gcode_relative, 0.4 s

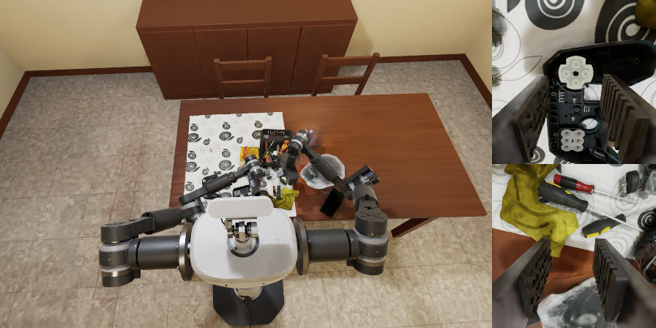R 420 -227 137, 0 -1 -100, 98 22 0, 30. L 423 -52 53, 0 -3 -100, -96 -27 1, 35. Camera -180 -13 1382, 49 -1 -87, -4 -100 -1

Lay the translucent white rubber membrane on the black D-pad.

T1 G91 G1 X-0.2 Y2.6 Z2.6 A0.3 B-0.2 C0.3 S33.3
T2 G91 G1 X1.1 Y0.1 Z21.7 A0.0 B0.0 C0.0 S36.8
